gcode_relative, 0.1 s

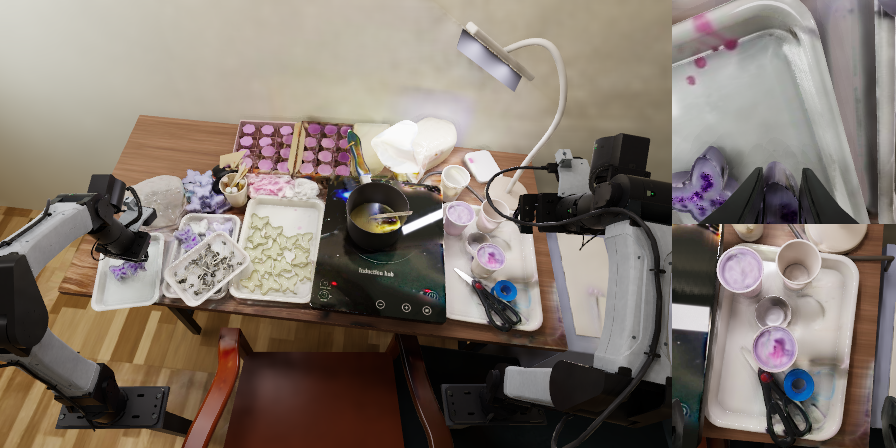R 278 -445 301, 47 -1 -88, -2 -100 0, 98. L 322 400 58, 11 -4 -99, -21 -98 1, 19. Camera -119 -38 916, 53 -3 -85, -1 -100 3

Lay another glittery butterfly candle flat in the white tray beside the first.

T2 G91 G1 X0.3 Y-0.8 Z-4.1 A0.1 B0.4 C-0.9 S8.0
